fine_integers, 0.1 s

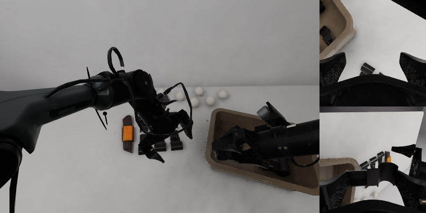R 218 -126 192, 22 65 -73, 3 74 67, 80. L 262 -2 142, -13 -42 -90, -55 79 -28, 93. Camera 17 31 586, 66 1 -75, 0 -100 -2
21821,-12593,19171,1583,27527,10479,8018,26182,-223,14210,7845,-27327,5433,9287

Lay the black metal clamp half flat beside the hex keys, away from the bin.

20272,-10052,24854,235,24051,13546,6898,22196,-1766,20554,8632,-23800,8434,9404
